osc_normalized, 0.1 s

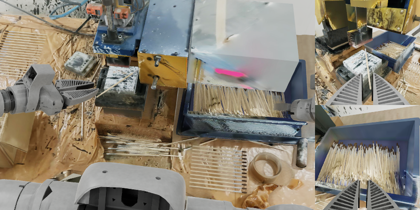R 548 -339 174, 53 37 -76, 21 -93 -31, 15. L 484 217 260, 60 -65 -47, -74 -67 0, 18. Camera -172 -56 1147, 57 7 -82, 12 -99 0

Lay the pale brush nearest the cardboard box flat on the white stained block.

done
